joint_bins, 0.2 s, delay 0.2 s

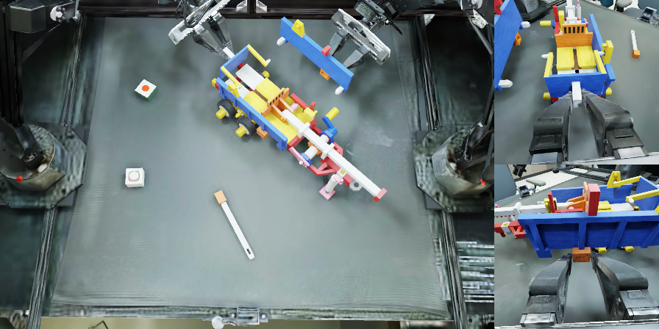R joints -69 25 24 64 91 -141, 205 -177 108, -66 70 -27, 73 69 -2, 24. L joints 53 28 0 -63 82 119, 227 53 130, -63 -63 -45, -70 71 0, 11. Camera -362 5 993, 35 0 -93, 1 -100 0

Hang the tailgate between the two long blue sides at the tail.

128 128 128 128 128 128 0 128 128 129 128 128 129 0
